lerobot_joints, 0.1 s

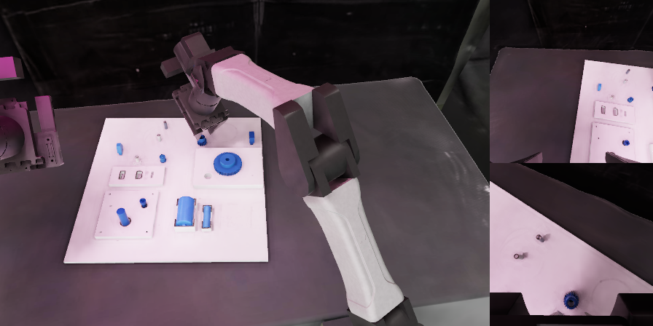R joints 23 136 121 -45 0 0, 503 -37 51, 46 20 -87, 39 -92 0, 31. L joints -1 72 72 -42 -1 0, 336 244 219, 74 0 -67, -1 -100 -1, 74. Camera -124 0 706, 62 -13 -77, -20 -98 1
{"right_j1.pos": 23.0, "right_j2.pos": 135.7, "right_j3.pos": 120.7, "right_j4.pos": -44.8, "right_j5.pos": 0.2, "right_j6.pos": -0.1, "right_grip.pos": 42, "left_j1.pos": -1.1, "left_j2.pos": 72.4, "left_j3.pos": 71.6, "left_j4.pos": -41.6, "left_j5.pos": -0.7, "left_j6.pos": -0.1, "left_grip.pos": 100}

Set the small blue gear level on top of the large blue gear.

{"right_j1.pos": 22.9, "right_j2.pos": 135.8, "right_j3.pos": 120.8, "right_j4.pos": -45.2, "right_j5.pos": 0.0, "right_j6.pos": -0.3, "right_grip.pos": 42, "left_j1.pos": -1.1, "left_j2.pos": 72.4, "left_j3.pos": 71.6, "left_j4.pos": -41.6, "left_j5.pos": -0.7, "left_j6.pos": -0.1, "left_grip.pos": 100}
